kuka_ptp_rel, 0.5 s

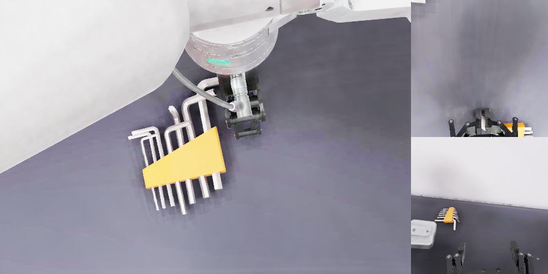R joints -6 21 -4 -126 33 60 -13, 459 -222 157, 80 14 -58, 17 -99 -1, 70. L joints -93 0 133 -61 -75 47 -34, 454 19 10, 0 0 -100, -98 -18 0, 5. Camera 303 -1 718, 15 6 -99, 0 -100 -6

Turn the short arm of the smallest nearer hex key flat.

L: PTP_REL {A1 2.30, A2 17.36, A3 -8.24, A4 -12.77, A5 5.36, A6 -12.40, A7 5.88}
L: GRIP(0.0)
